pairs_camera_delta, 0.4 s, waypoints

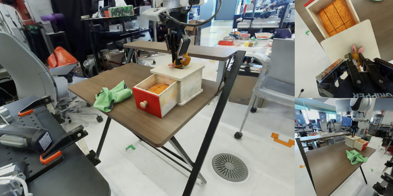R 109 -139 583, 9 86 51, -32 -46 83, 25. Camera 323, -9 -86 -50

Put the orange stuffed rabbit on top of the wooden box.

position x=-1 y=+0 z=+0 rotation rx=-0.1 ry=-0.1 rz=+0.1 grip=+29
